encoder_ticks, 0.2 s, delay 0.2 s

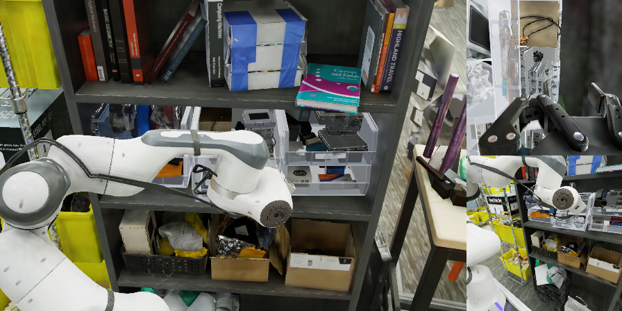R joints -106 -48 64 -143 130 96 -19, 584 -175 651, 96 24 -13, 12 3 99, 55. Camera -408 -273 1285, 82 12 -56, 15 -99 0
837,1498,2775,427,3525,3138,1832,55

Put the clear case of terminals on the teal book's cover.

720,1539,2919,551,3577,3205,1818,44
